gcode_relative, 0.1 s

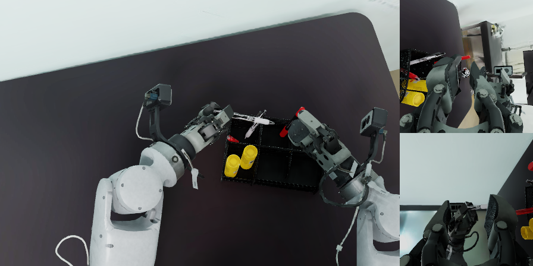R 483 -193 250, 90 43 0, 0 0 -100, 48. L 525 -55 253, 52 -79 -32, -15 -45 88, 11. Camera 234 58 1164, 28 -6 -96, -21 -98 0

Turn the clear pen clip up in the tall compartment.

T1 G91 G1 X0.0 Y0.0 Z0.0 A0.0 B0.0 C0.0 S47.9
T2 G91 G1 X2.3 Y-2.2 Z0.2 A3.7 B-1.0 C-0.9 S0.0
